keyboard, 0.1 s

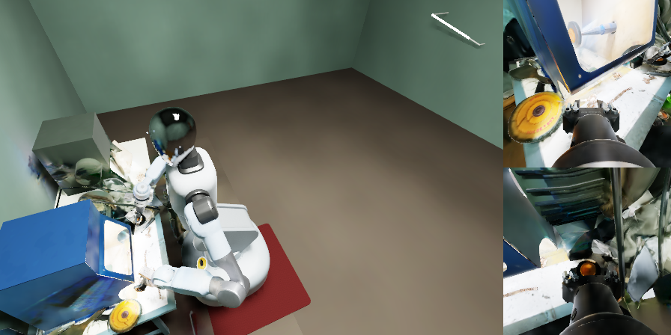R -711 1308 902, -34 94 -3, -10 0 99, 71. L -603 1334 534, -69 69 19, 27 0 96, 54. Camera 1366, 0 68 73, 100 0 0

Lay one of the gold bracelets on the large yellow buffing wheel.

R> x41 L> x41
